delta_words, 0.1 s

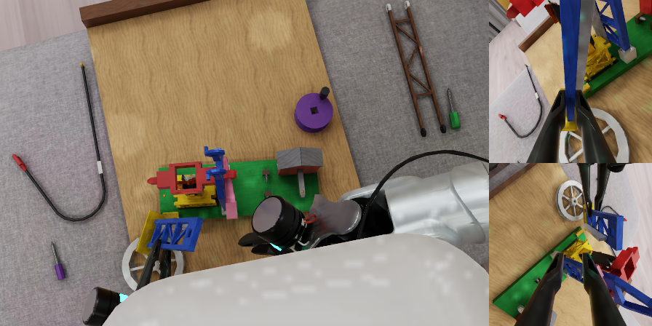R 11 615 27, -67 74 -1, -69 -62 37, 17. L -108 690 24, 8 37 93, 83 49 -27, 8. Camera 781, 0 98 20, 100 0 0

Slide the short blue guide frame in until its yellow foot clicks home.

R right 2 down 8 away 5 cw 3 close 1 L left 14 up 1 away 4 ccw 1 tipright 2 close 8
